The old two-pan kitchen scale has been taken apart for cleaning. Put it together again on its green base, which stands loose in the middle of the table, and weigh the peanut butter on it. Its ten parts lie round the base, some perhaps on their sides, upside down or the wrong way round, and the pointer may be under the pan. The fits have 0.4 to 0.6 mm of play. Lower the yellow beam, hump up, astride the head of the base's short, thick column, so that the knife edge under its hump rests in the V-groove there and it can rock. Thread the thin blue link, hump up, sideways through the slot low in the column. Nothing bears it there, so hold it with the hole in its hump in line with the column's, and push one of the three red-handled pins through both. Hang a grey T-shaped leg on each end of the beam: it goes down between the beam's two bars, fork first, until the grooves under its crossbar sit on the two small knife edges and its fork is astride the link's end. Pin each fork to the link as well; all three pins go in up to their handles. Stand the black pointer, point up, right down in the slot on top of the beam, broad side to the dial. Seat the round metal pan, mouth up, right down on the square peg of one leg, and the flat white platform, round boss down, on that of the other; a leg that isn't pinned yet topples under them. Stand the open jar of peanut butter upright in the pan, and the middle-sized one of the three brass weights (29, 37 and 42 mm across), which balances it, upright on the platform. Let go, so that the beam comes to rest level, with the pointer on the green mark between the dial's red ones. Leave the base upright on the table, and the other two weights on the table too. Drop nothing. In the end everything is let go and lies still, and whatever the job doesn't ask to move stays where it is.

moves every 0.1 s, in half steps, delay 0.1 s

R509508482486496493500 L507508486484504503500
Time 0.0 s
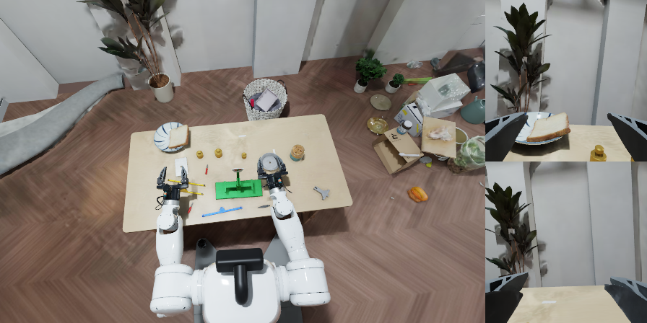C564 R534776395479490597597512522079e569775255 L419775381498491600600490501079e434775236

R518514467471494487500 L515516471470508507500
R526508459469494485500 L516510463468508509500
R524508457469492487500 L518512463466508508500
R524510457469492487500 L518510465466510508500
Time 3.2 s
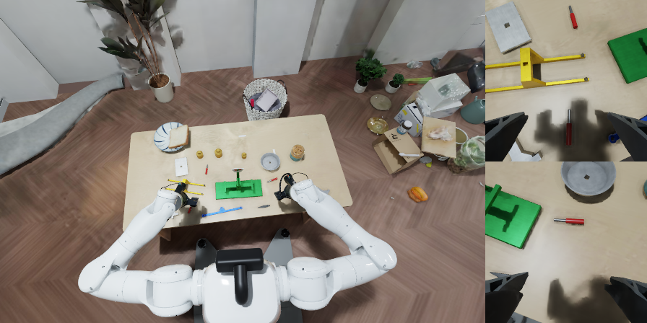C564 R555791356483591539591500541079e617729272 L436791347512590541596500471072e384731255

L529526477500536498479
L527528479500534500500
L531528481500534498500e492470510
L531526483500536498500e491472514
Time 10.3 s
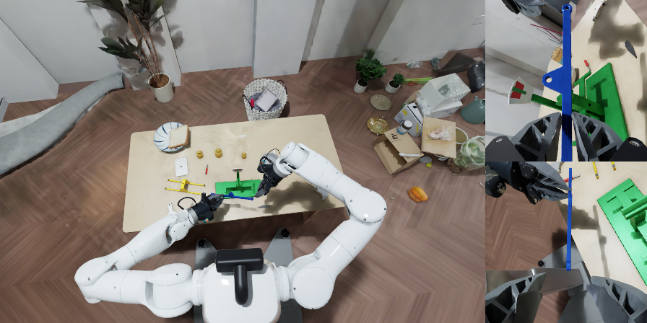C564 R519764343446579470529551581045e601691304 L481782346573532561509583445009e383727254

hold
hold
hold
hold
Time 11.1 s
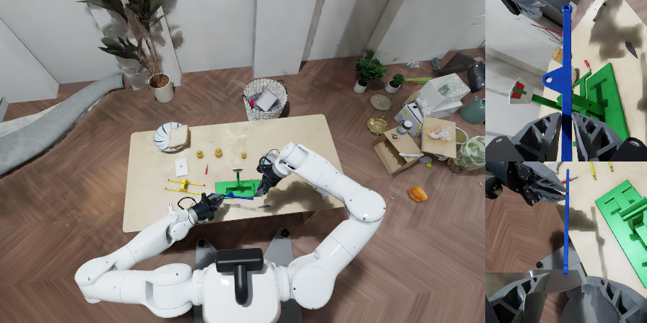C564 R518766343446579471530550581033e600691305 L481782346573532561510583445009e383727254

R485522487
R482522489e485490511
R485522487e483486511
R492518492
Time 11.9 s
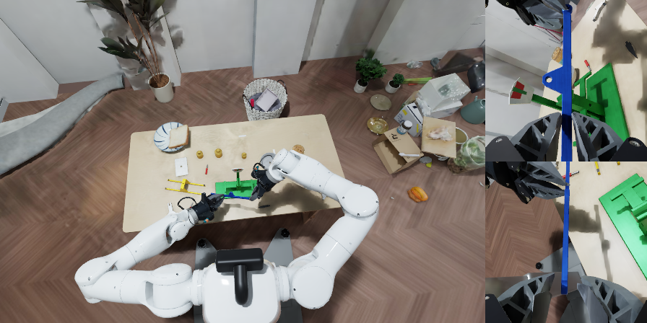C564 R513774340446579471529550581028e597691308 L481782346573532561510583445010e383727254

R492510492e488490507
R494506494498498500472e490488506
R502502498500498498472
R502500500500500500486
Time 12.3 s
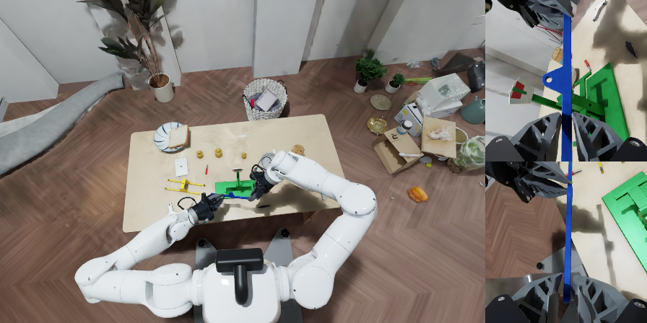C564 R511775339446579470529551581010e595690309 L481782346573532561510583445010e383727254

R500500500500500500495
R500500498500500500495
R500500500500500500495
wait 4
L500500500500500500521
L500500500500500500521
L500500500500500500515
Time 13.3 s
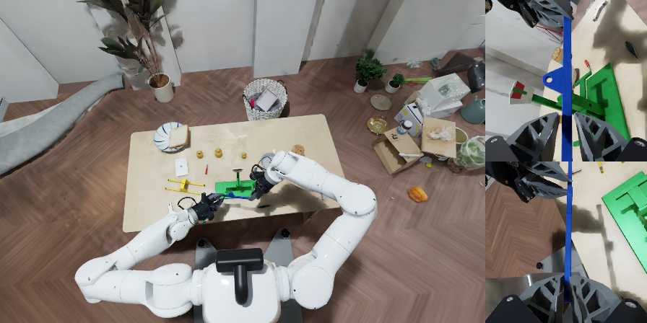C564 R511776339446579470529551581006e595690309 L481782346573532561510583445021e383727254

hold
hold
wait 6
L479490481
L456480464
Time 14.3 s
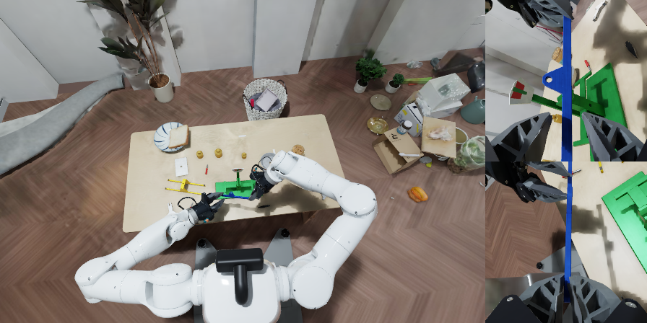C564 R511775339446579470529551581006e595690309 L480781346573532561510583445029e383726254

L467488472
L474502495490488496514
L470510509484478489514
R530500505502498500495e506486490 L473516517484478489508
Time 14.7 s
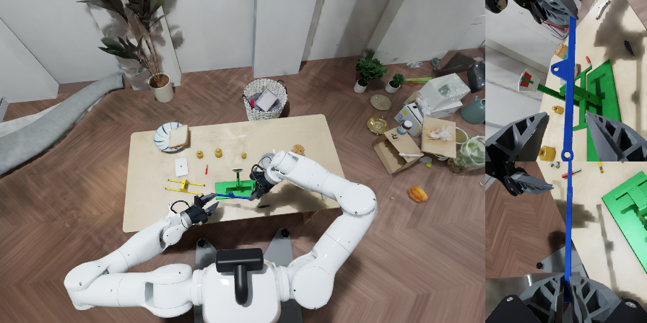C564 R511775339446579470529551581006e596690308 L473779343570532564516580443039e381718250

R559498513504496502495e521486479 L485520519486480491500
R575498521506500500495 L491518524486482491500
R549498514 L495512514490488494500
R547498514506500502495 L495510516492488494500
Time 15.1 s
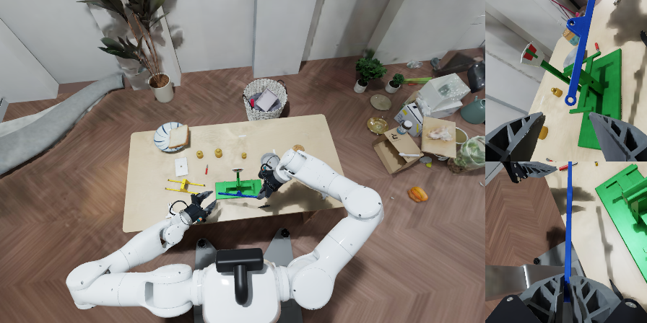C564 R522775341447579470527549583006e599689305 L469783347563535570529573438044e381720251

R561500517508496502495 L493514522490484492500
R573502521508498502495 L491516526488482491500
R547500514 L493510516492488496500
R545506518506498502495 L495510516492488494500
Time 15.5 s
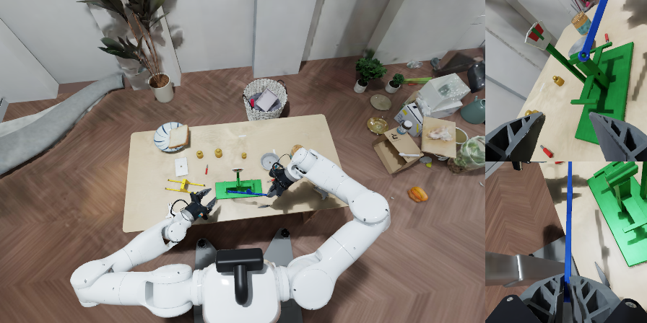C564 R533776344446579473524546586006e603689301 L467786351556537574539566437044e382724252

R557512523510494504495 L493514522488482491500
R569518527510498502495e521522485 L491514526488480491500
R547514516506500502495e515520489 L495508518492488494500
R541516520508498504495 L495508518492488494500
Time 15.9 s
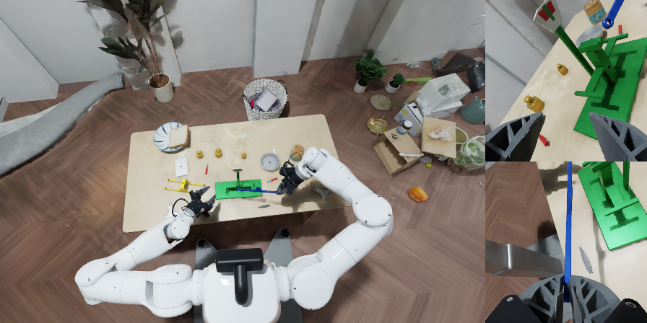C564 R544778348445580476520541589006e605692299 L466789355550540577550559437044e383728254

R553522524512494505495 L491514524490484494500
R565530529512494505495 L491514526488482491500
R543522518508496502495 L493508518492488494500
R541524520508496500495 L495508518494488494500
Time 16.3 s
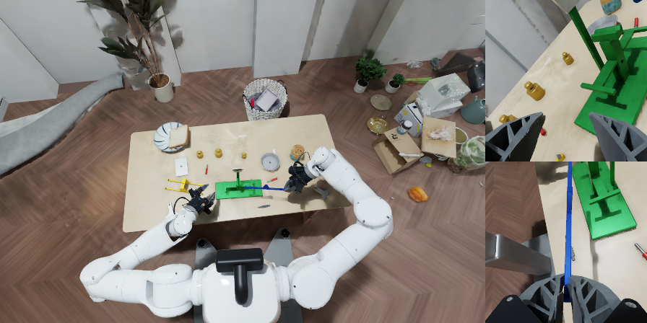C564 R554782353443580479514534593006e606695299 L464792359543544579560552439044e385732255

R549528526512494505495 L491514524490482492500
R559534531514494505495 L491514526488482491500
R539526520510496502495 L493508518492488496500
R537526522510496502495 L493508520492488494500
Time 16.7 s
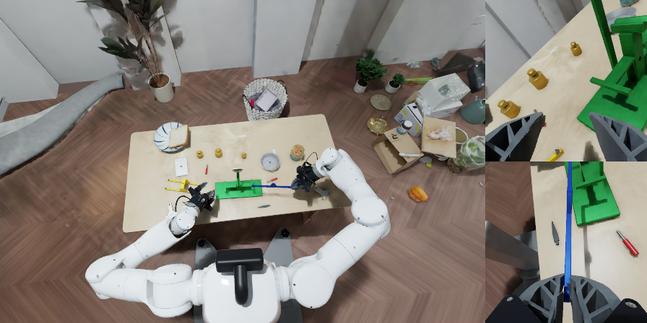C564 R564787358442580483509527596006e606698300 L462795363536547580569544443044e387736257

R545532530514492505495 L493512524488484491500
R555540533514492505495 L491514528488480491500
R535530520510496502495 L495506520494488494500
R525538523510496502495 L493508518494488494500
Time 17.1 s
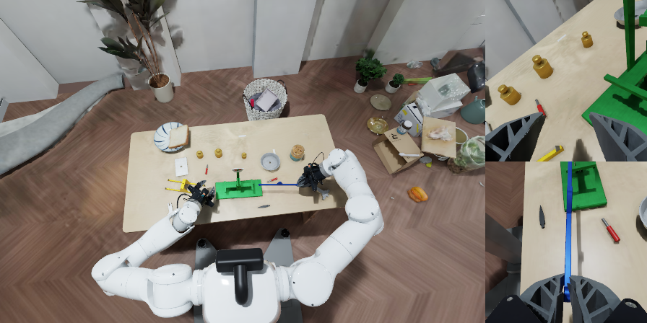C564 R573793364440579488503518598006e603704304 L461797367530552580577536448044e389740259

R525546533516490507495 L489514524488482491500
R530560535518490507495 L491516528486480491500
R521542519510496502495 L495506520494488496500e518526505
R488540509506498500495 L495506518494490496500e518526503
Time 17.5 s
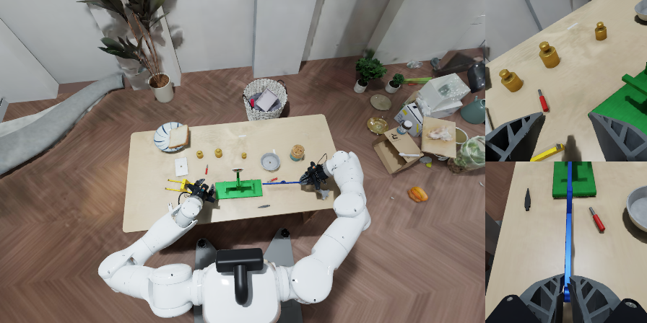C564 R578802370438578492496507600006e598714308 L459800371524556579585528455044e392745262

R457542514510494502495 L491516520488484491500
R445550513510492504495 L489516526488480489500
R466534506506496502495 L493508518492488494500
R486514501 L491512524488482493500
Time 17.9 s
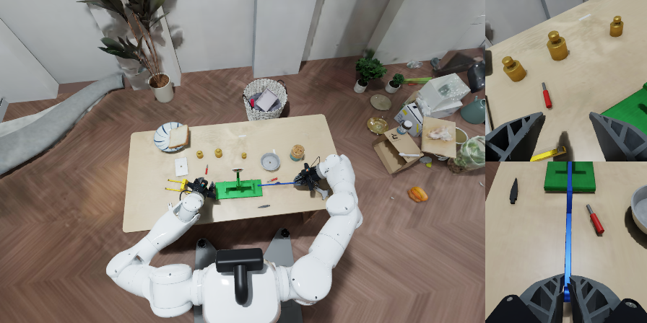C564 R571810373437577495493500600006e594719311 L457803375518561577590520462044e397750263

L486522535482472489500
L493510528490484492500
L491508524492486492500
L489516524488480491500
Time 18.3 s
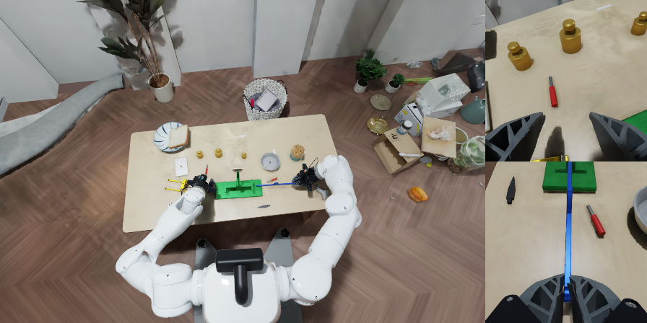C564 R570811373437577495493500600006e593719311 L455807380512567573596512474044e402755267

L491514526488480491500
L495506516494490494500
L493504514496492496500
L495508514494490496500
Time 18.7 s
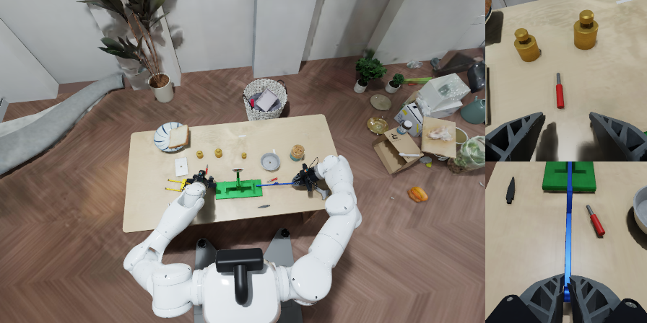C564 R570811373437577495493500600006e593719311 L453809383508571570598505484044e407758271

L495506516494490496500e509498520
L495506514494492496500e505494520
L493506514494492498500
L497508512494492496500
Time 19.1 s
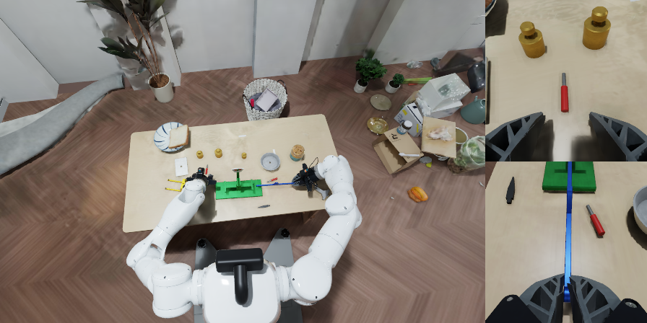C564 R570811373437577495493500600006e593719311 L452811386505574567600502490044e409758274

L500504510496494496500
L498500506
Le496494506
hold
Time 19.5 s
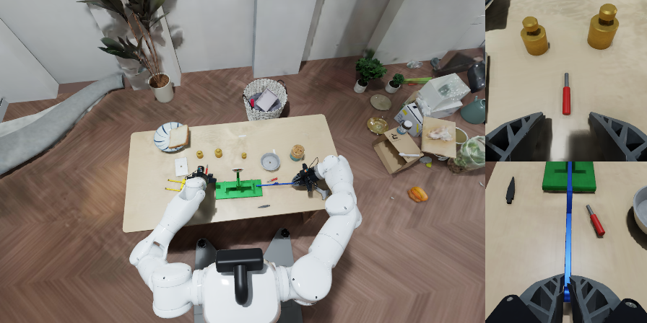C564 R570811373437577495493500600006e593719311 L452812387505576565600499494044e411759276

hold
hold
hold
L500512508500500500486
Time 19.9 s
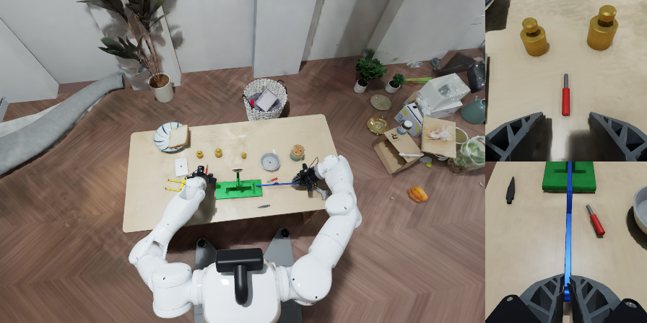C564 R570811373437577495493500600006e593719311 L452812387505576565600500493044e411758276

L499522516500500500486
L503524516500500500493
L503518514
L506510508
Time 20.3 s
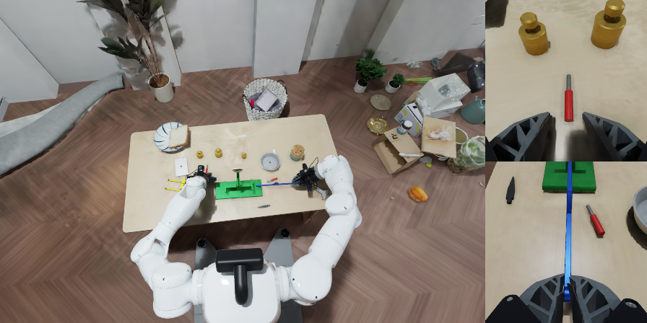C564 R570811373437577495493500600006e593719311 L451816390504576565600500494030e412759278

L504506508
L506508510
L504510510
L506510510
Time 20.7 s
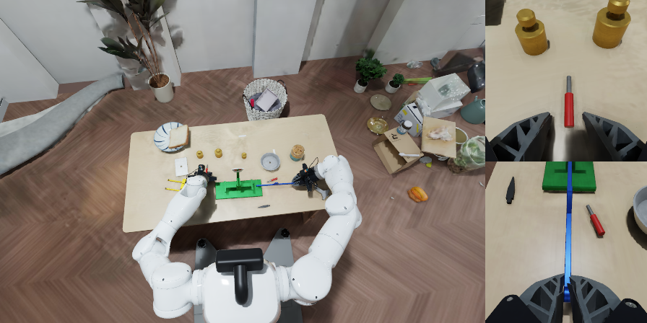C564 R570811373437577495493500600006e593719311 L451817392504576565600500494030e413759279

L504510510
L504506506e498492510
L504502502500500500470
L500500502500500502470
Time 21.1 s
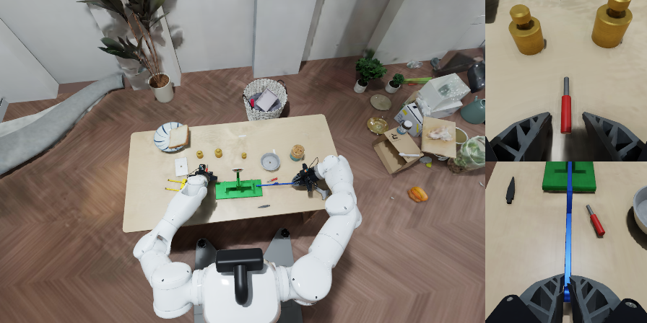C564 R570811373437577495493500600006e593719311 L452819393504576565600500494023e414758281

L500500500500500500484
L502500500500500500492
L502500500500500500492
L502500500500500500492
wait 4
R472502497500500494495 L507476486
R442502495501500488495 L513452471
